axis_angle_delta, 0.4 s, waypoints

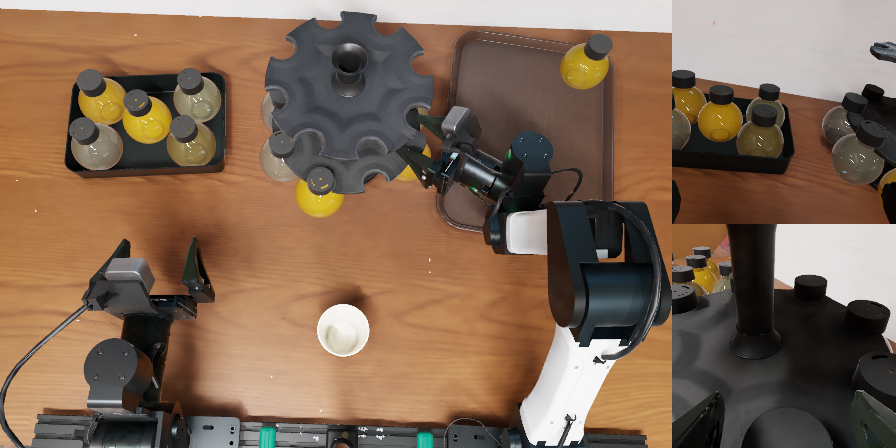R 457 -92 127, 54 84 -10, 84 -54 2, 60. L 243 252 193, 100 1 -8, 2 -99 16, 93. Camera 37 26 905, 33 0 -94, 3 -100 2

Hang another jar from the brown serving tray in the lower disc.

right position: 0.6 -0.9 -1.2; rotation: -0.06 0.03 1.00 8.5; gripper: 6.0
left position: 0.0 0.0 0.0; rotation: 0.85 -0.53 0.04 0.1
